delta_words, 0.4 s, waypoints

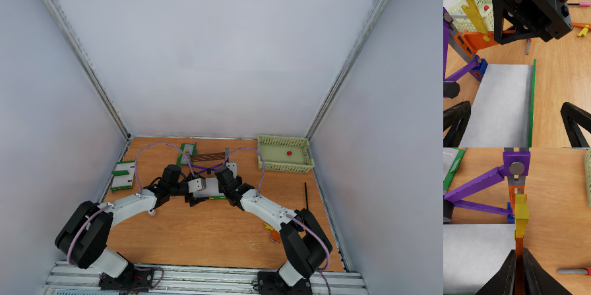R 35 768 433, -4 70 71, 100 -1 7, 7. L -76 769 384, 81 52 27, 21 17 -96, 92. Camera 895, 0 77 63, 100 0 0

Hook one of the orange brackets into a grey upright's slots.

R left 3 down 2 away 5 tipnear 1 ccw 1 tipleft 1 close 7 L right 0 open 1
